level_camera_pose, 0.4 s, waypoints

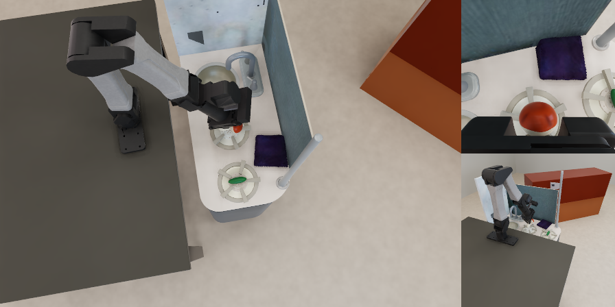R -15 990 365, 53 85 -3, -8 1 -100, 14. Camera 1069, 0 96 26, 100 0 0
R496747341553585497492501400014

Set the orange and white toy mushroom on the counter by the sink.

R494747341550587497492501400009
